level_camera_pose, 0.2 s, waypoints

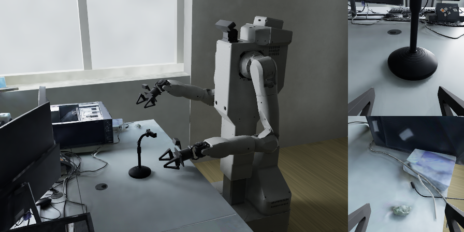R -218 722 2202, -67 49 -55, -63 0 77, 89. L -54 821 1565, -93 19 -33, -33 0 94, 75. Base. Head 0 38. Camera 869, 0 34 94, 100 0 0
R446681801433549445437500577089 L487705641407519467467500594075 B500500500 E500500

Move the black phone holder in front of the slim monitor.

R445681801433549445437499577089 L486705641408519467467500594074 B520496500
